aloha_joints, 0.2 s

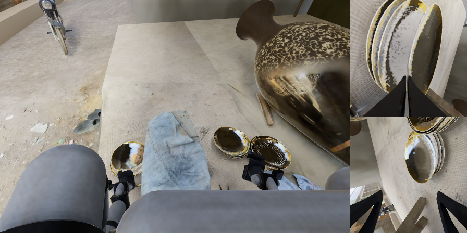R joints 34 35 -4 -111 115 -16 3, 430 -287 219, 86 -14 -49, -48 9 -87, 78. L joints 19 15 3 -67 105 -2 -10, 429 313 90, 80 18 -57, 56 12 82, 2. Torso joints 178. Base. Camera 62 61 901, 69 0 -72, 0 -100 0
[0.327, 0.268, 0.044, -1.164, 1.832, -0.028, -0.168, 0.03, 0.597, 0.603, -0.063, -1.930, 2.011, -0.286, 0.059, 0.86, 0.178, 0.000, 0.000, 0.000]

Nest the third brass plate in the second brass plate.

[0.416, 0.315, 0.062, -1.329, 1.850, -0.028, -0.137, 0.00, 0.597, 0.603, -0.063, -1.930, 2.011, -0.286, 0.059, 0.88, 0.178, 0.000, 0.000, 0.000]
